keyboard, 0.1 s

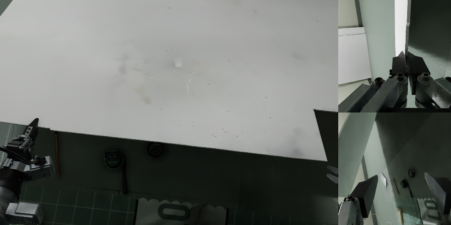R 411 887 85, -70 42 58, 36 91 -23, 63. L -309 782 192, 10 46 88, -5 89 -46, 4. Camera 1199, 0 96 27, 100 0 0

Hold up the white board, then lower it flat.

R> a3 r16 w7 k2 e4 j4 x10 L> x3
